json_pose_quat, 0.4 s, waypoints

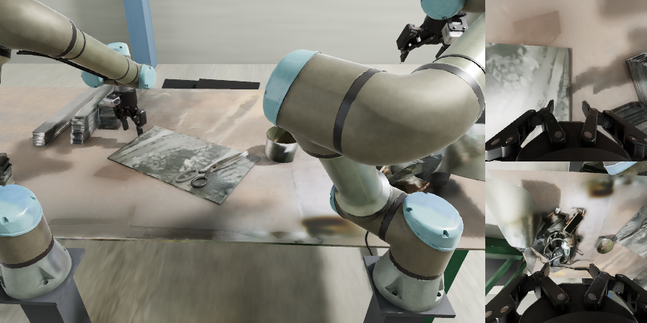R 376 -497 422, 48 1 -88, -1 100 0, 87. L 637 385 50, 0 0 -100, 44 90 0, 66. Camera -555 -77 729, 83 3 -56, 4 -100 0
{"right": {"position": [0.376, -0.497, 0.422], "rotation": [0.245, -0.007, 0.969, 0.001], "gripper": 0.087}, "left": {"position": [0.637, 0.385, 0.050], "rotation": [0.001, 0.228, 0.974, 0.001], "gripper": 0.066}}

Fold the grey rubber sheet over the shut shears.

{"right": {"gripper": 0.088}, "left": {"position": [0.637, 0.385, 0.020], "rotation": [0.000, 0.228, 0.974, 0.001], "gripper": 0.058}}
